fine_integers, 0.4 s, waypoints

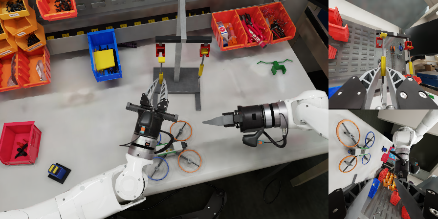R 396 -115 201, 22 94 -28, -33 34 88, 49. L 503 4 287, 81 -46 37, -48 -87 -2, 11. Camera 85 87 916, 46 -10 -88, -22 -98 0
39592,-11531,20096,-2002,22406,16040,4912,50293,410,28704,15080,-4184,22455,1142

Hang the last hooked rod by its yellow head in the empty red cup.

39101,-10953,19782,-708,21651,17053,5014,50702,349,28893,15043,-4089,22482,0
